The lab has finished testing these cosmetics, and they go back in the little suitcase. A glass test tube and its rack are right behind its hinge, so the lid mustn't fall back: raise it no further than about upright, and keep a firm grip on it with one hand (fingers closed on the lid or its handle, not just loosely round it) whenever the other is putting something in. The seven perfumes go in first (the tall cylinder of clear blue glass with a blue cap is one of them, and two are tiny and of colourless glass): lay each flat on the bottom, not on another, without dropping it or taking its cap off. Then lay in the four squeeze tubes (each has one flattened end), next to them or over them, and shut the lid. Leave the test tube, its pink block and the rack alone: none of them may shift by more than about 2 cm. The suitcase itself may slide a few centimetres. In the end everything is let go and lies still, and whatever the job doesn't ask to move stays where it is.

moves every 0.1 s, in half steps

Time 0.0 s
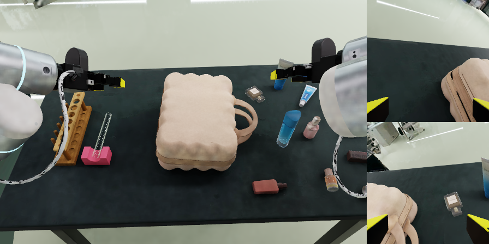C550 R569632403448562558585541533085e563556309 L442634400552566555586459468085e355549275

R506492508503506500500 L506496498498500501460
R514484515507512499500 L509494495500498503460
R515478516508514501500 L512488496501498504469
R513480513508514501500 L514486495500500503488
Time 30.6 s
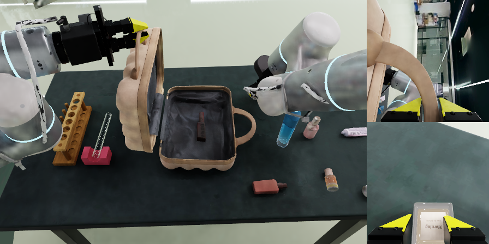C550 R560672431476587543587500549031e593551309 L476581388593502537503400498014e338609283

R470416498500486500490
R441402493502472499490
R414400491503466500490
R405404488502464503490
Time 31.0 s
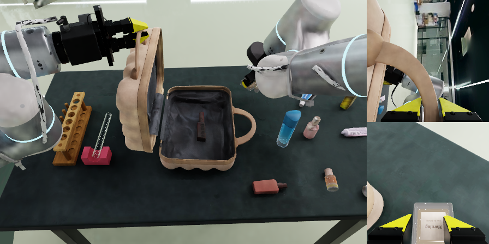C550 R550658428470588536576499565031e597545305 L476581388593502537503400498014e338609283

R401410486501464502490
R402414485501466502490
R399416484501466502490
R398418486501466502490
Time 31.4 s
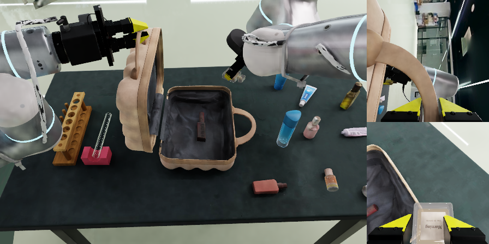C550 R532644423463589526558500582031e598543302 L476581388593502537503400498014e338609283

R434442496502480503490
R470470503502494503490
R496496501
hold
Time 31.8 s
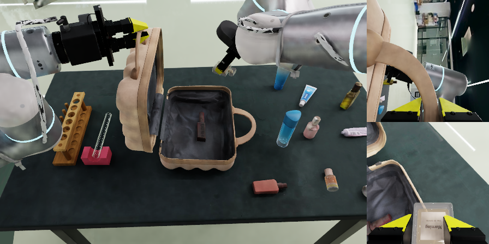C550 R526639423460588525553500585031e598543302 L476581388593502537503400498014e338609283

hold
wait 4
R484512489500492500490e497502502
R442540461501474502490e481508508
R390578423500456503490e458516515
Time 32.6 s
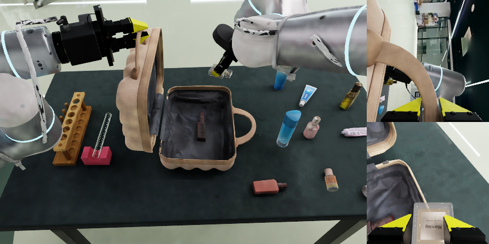C550 R523640422458588523546499589031e597543303 L476581388593502537503400498014e338609283

R358612385497444502490e442524520
R351618367497440502490e436526519
R374602377497450502490e444524516
R417568413497468502490e462516509
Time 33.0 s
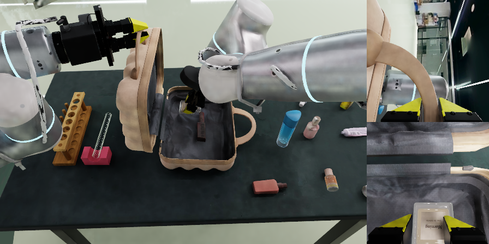C550 R498661400451587505509499600031e587548306 L476581388593502537503400498014e338609283

R460530458498486501490e481508505
R487506490
R497498500
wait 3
R499510498
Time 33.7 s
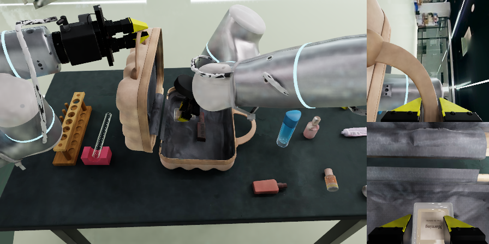C550 R493665395450587501503500600031e585549307 L476581388593502537503400498014e338609283

R499522498
R500534497
R502532496
R503530498
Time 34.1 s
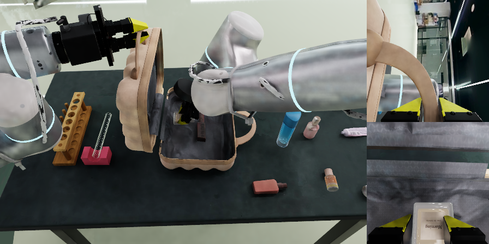C550 R493668395450586502503499600031e583551308 L476581388593502537503400498014e338609283

R503528500
R503522500499500498518
R502512499499500498518
R501504502500500500515
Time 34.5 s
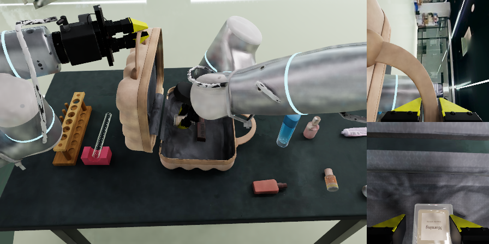C550 R493671395450587501502500600046e583552309 L476581388593502537503400498014e338609283

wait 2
R503502500
hold
R501474502
R501446502
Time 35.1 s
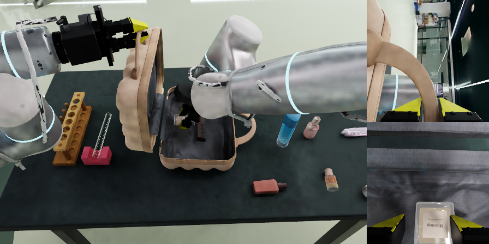C550 R493671395450587501502501600047e583552309 L476581388593502537503400498014e338609283

R518420501505516509500
R536410497508530517500
R564426481508532517500
R576438477507532515500
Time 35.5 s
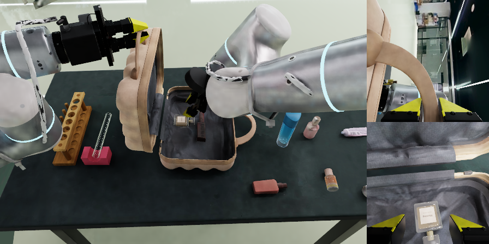C550 R500655395443580516522497598047e591541301 L476581388593502537503400498014e338609283

R580444473507532515513
R580444476508532517513
R551468481503518510507
R522488486
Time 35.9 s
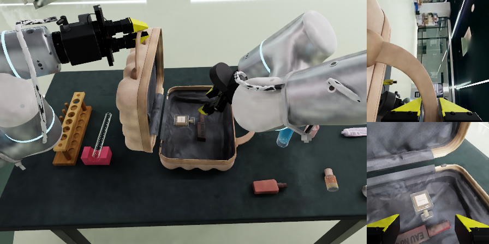C550 R512647392439574529538496592059e599533293 L476581388593502537503400498014e338609283

R504496495
hold
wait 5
R510496500500504500500e501494494
R540482499504510505500e518486481
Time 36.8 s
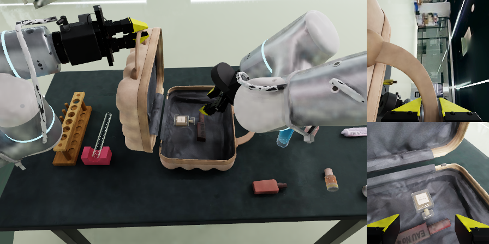C550 R513646391439574530540496592059e601532291 L476581388593502537503400498014e338609283

R580466496510520510500e542474463
R623454486514530515500e566466444
R655454466513538517500e584464429
R676458447512542519500e597468420
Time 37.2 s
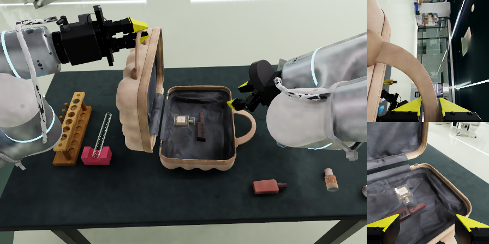C550 R533638390440565548557492582059e610527283 L476581388593502537503400498014e338609283

R683470426509544518500e603476415
R679482412508544519500e605486416
R660500396505540516500e600498423
R634514396501536514500e587504433
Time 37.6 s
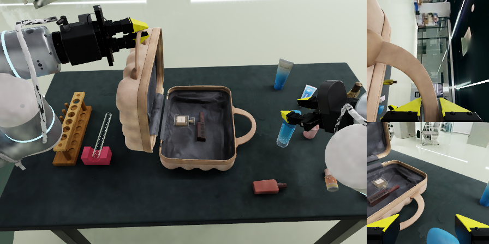C550 R572635372453554570582497557059e630525267 L476581388593502537503400498014e338609283

R592506416501526512500e566508449
R554504446501514507500e544508469
R522506473500506503500e521504484
R505500494
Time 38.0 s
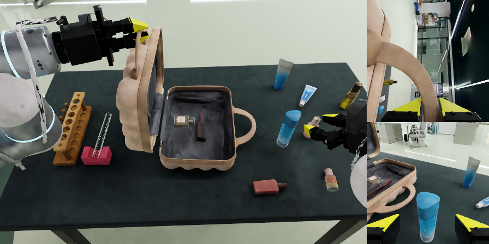C550 R582636362458552575587500549059e638526261 L476581388593502537503400498014e338609283

R497494502
R501496504
R502498503
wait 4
R496510505
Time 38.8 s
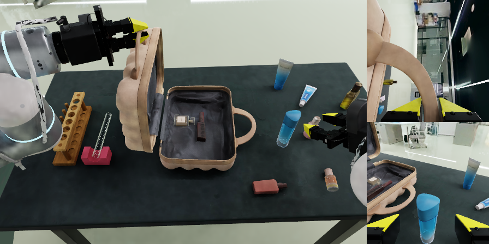C550 R581636363458551575587500549059e638526262 L476581388593502537503400498014e338609283

R493520511
R491532512
R490536510
R490536510
